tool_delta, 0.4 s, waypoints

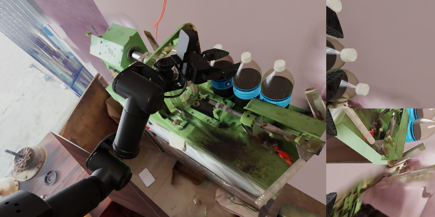R 250 670 42, 20 59 78, 97 1 -25, 95. L 66 553 520, 83 39 41, 44 1 -90, 59. Camera 961, -25 80 55, 95 30 0

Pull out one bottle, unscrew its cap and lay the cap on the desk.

L498501554500500500489
